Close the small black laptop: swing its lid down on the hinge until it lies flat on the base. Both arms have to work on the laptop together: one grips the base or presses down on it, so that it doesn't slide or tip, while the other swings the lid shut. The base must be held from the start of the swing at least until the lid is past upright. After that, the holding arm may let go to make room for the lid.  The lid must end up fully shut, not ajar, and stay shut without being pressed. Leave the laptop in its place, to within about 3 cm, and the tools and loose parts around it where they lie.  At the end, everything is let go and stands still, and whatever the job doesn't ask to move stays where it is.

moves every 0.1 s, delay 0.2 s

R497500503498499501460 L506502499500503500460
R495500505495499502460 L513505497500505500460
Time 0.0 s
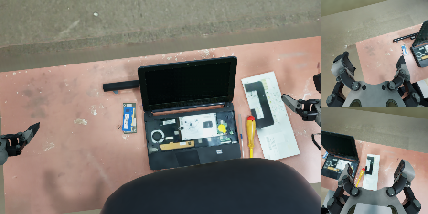C579 R584707307467557575592503538121e591695187 L417703285512559580599500485121e440689165

R490499511493498503460 L524510494499507500460
R486498514493498503460 L532513492499509500460
R487497514494498503460 L530512494499509500460
R486498514494498503460e524497524 L529512493499508500460
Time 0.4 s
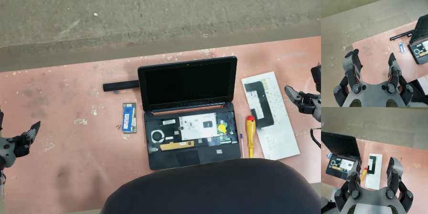C579 R580708311463563568591512539055e596695195 L427707283520559578597501474057e442688162

R486500515493498503460e529494525 L532513493499508500460
R485501514493496502466 L535514492499508500465
R485500514493497502482 L535514492499509500480e498491488
R484500514493498503500e522491528 L535514491499509500500e493490487
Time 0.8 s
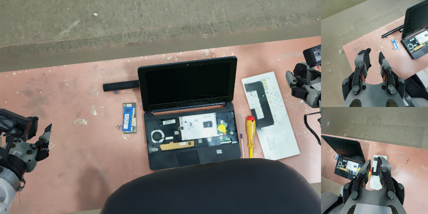C579 R574708316458568560589521540001e604694205 L439712280529560575593501463002e443686158

R483500514493498503500e527487527 L534516491499509500500
R486503512492497501500 L535515491499509500500
R485502512492497502500 L535516491499509500500
R484501513493498503500e514489528 L535515492499509499500e488494495
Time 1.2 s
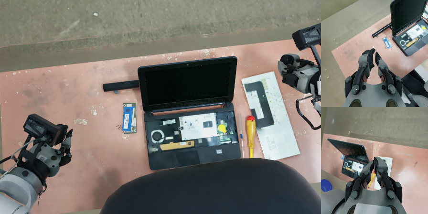C579 R567709321453572551587530539000e610692216 L453717277537561570587502452000e442683155

R483501513493498504500e517485527 L535516492499509499500e484494496
R486504512493497502500 L534517490498510501500
R485504512493498502500 L534517491498509500500
R483503511493498503500e506489526 L534515492499509500500
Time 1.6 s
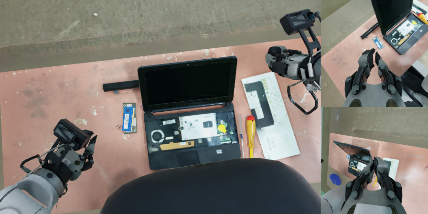C579 R561710325448574543584537538000e614689226 L465723274545562565582501442000e440682154

R481503511492498504500e508486526 L534515492500509500500e488500504
R487505511492498502500 L534515493500509500500e485501506
R484504510493498502500 L533517491499509501500
R481504510493499503500e498491523 L533516492499509500500
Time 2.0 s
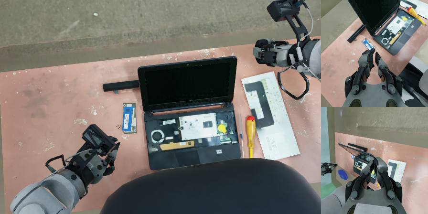C579 R554711329443576533582546536000e614685236 L478729271552562558574501433000e438683156

R480504509492498504500e500488524 L533515493499509500500
R486506509492498502500 L533516494499509500500
R484505509493498503500 L534515493500509500500e494507514
R481505508493498504500 L533515493500509500500e493507514
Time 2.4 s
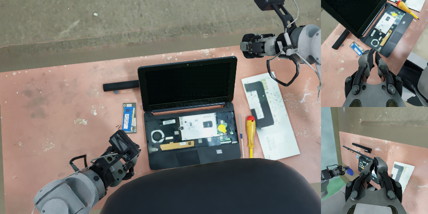C579 R547713332439576523579553532000e612682245 L491736268559563550565501424000e436685159

R487503505495499502500e501489514 L520510495500506500500
R489502504496499502500e505486513 L516508497500505500500
R494504504496499501500 L517509497500505501500
R493504505496499501500 L518509496499505500500
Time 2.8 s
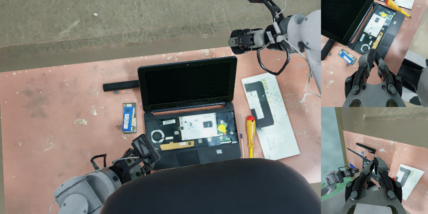C579 R541715334435575515575560529000e608680252 L502741265563564544557501418000e435688164

R491503503496499502500 L516506497499505500500e495504511
R492502502497499502500e501491510 L512505498500504500500e493503510
R494502501497499501500e504489509 L509505498500503500500
R501502502 L504503499
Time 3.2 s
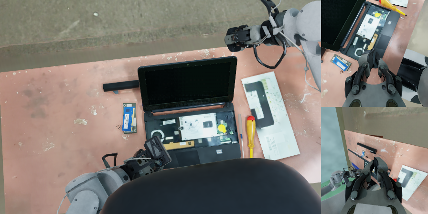C579 R537716335433573510573563527000e608678255 L507743264566564540552500414000e435689167

R500501502 L504502500500502500500
R498502501498500501500 L505502500
R497502501e503491506 L506503499500502500500
R496502501498499501500e504490507 L507503499500502500500e495502507
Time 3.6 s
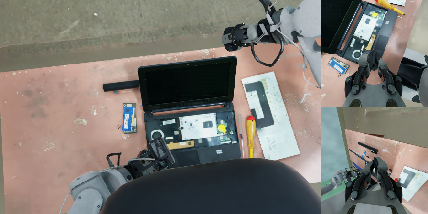C579 R536716336432573509572564525000e609675258 L509745263567564538550500413000e434690169

R500502502498499499500 L507502500500502500500e494502508
R500501502 L505502499500503500500
L502501500
hold
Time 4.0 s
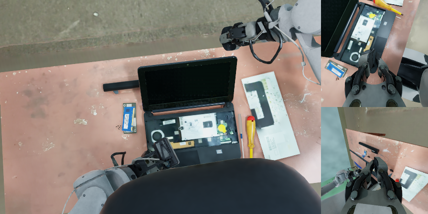C579 R536717337432573507572565525000e609674259 L511745263568564536547500412000e433690170

hold
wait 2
R491510502 L500507500
R483519504 L500513501
R478523502 L499514501
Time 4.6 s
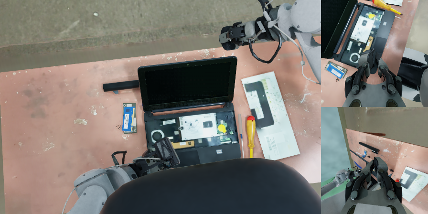C579 R535718337432573507572565524000e607674260 L511746263568564536547500412000e433690171

R480520501 L500510501
R483516500 L500508501
R486513500 L500506501
R489511500 L500504501
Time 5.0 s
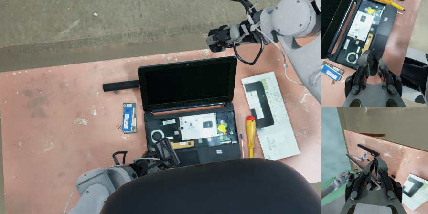C579 R527726338432573506572565524000e602676261 L511751263568564535546499411000e433691172

R492509500e497498503 L500503501
R493507500e499498503 L500503500
R496506500 L499504500
R497505501 L499504499
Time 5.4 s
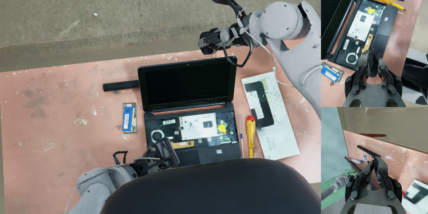C579 R523730337432573506572565524000e599677262 L512751264569563536546500411000e433691173

R496505501 L499504499
R496505501 L499505499
R495504500 L499505499
R497502500 L498505499
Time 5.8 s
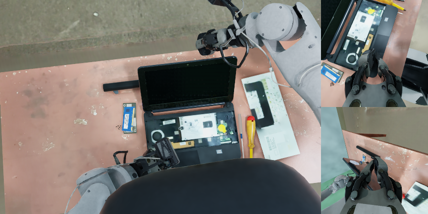C579 R522732338432573506572565524000e598677263 L512751264569563536546500411000e433691173

L498505499
L498505498
L498505498
L498505499
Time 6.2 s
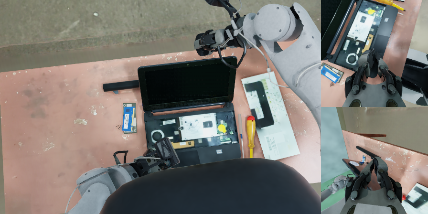C579 R521732338432573506572565525000e598678262 L512751264569563536546500411000e433691173

L498505499
L498505498
L498505498
L498505498
L498505498
L498505498
L498505498
L498505498
L498505499
R500501495 L498505498
R501502489 L498505498
R503495483 L498505498
R505488482 L498505498
R505483477 L498505498
R506482470 L498505498
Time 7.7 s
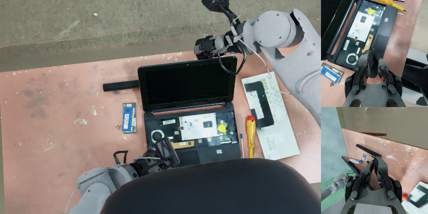C579 R522730332432573506572565525000e602678259 L512751264569563536546500411000e433691173

R505489476 L498505498
R505492475 L498505498
R506491469 L498505498
R505494475 L498505499
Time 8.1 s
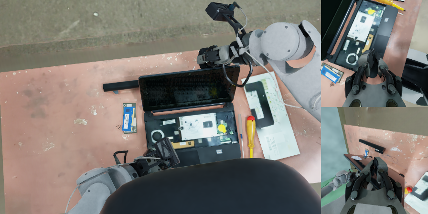C579 R523725323432573507572565525000e610678253 L512751264569563536546500411000e433691173

R506497474 L498505499
R506497468 L498505498
R505499475 L498505498
R505503475501500500500e512502478 L498505498
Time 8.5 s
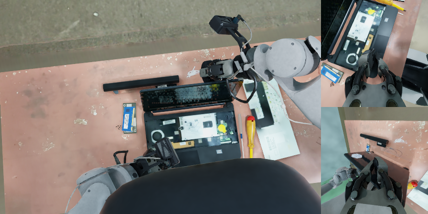C579 R525722311432573507572565525000e617678245 L512751264569563536546500411000e433691173

R506504469503500500500e516500472 L498505498
R506506461503500499500 L490496493
R507507462503500498500 L483486487
R507509467502499499500 L475480485
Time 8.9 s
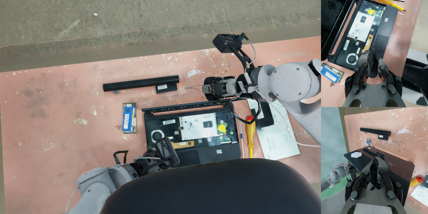C579 R526723300432572512572563528000e623676236 L510750262568564535546500411000e431689171

R506510471502499499500 L472481485
R505510475502500499500 L470484485
R505512473502500499500 L470484487e472478487
R505515473502500499500 L468484489e470476489
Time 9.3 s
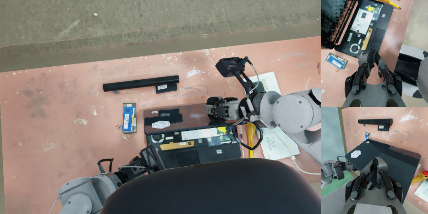C579 R528726290432572515573562531000e629673228 L499742256568564535546499411000e423683165

R504515475501500499500e506495482 L472488491
R504520475502500499500e505497481 L477490494
R504524474503500499500 L479491496
R504519478 L486494499
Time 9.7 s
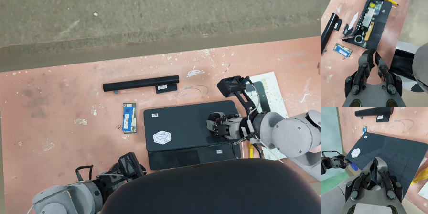C579 R529731283433572519573560533000e632671222 L490738253568564535546499411000e415676162

R503520481501500499500 L494498500e490493502
R502521486503500499500 Le491495503
R502522483
R501518488501500500500
